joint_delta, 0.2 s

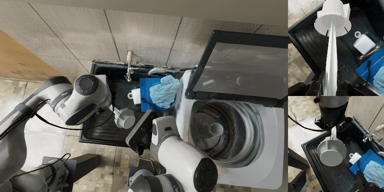R joints 8 -54 -12 -130 17 94 -58, 310 -238 1060, 28 46 -84, 85 -53 0, 88. L joints -16 -3 -26 -105 -2 102 -99, 407 -76 890, -1 0 -100, 84 -55 0, 23. Camera 282 -260 1749, 22 2 -98, 11 -99 0

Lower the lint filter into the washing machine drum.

R500500500500500500500501 L506508496513504495487477
